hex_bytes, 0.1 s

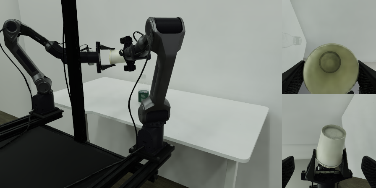R -72 176 1106, -31 19 93, 12 98 -17, 99. L -143 202 1189, 96 2 29, 0 -100 7, 75. Camera 476, 0 32 95, 100 0 0

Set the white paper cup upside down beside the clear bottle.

8008008008008008000037E380A7EB7D07DE79E46D
